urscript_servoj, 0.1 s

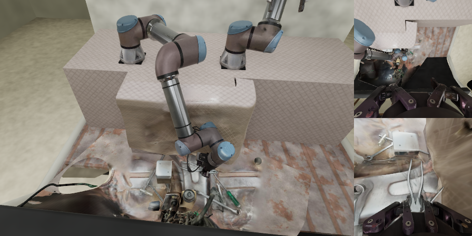R joints 125 -5 58 -123 -95 -50, 482 165 89, -23 -26 -94, -97 9 21, 33. L joints 72 -125 113 -103 -81 -15, 379 358 893, 46 2 -89, 1 100 3, 88. Camera 1117 82 1113, -71 -7 -70, -10 100 0
servoj([2.1749, -0.0806, 1.0093, -2.1498, -1.6585, -0.8783]) # right
rq_move(160) # right
servoj([1.2538, -2.1851, 1.9667, -1.7903, -1.4103, -0.2535]) # left
rq_move(0) # left

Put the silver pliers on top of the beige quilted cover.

servoj([2.1751, -0.0830, 1.0073, -2.1461, -1.6584, -0.8782]) # right
rq_move(255) # right
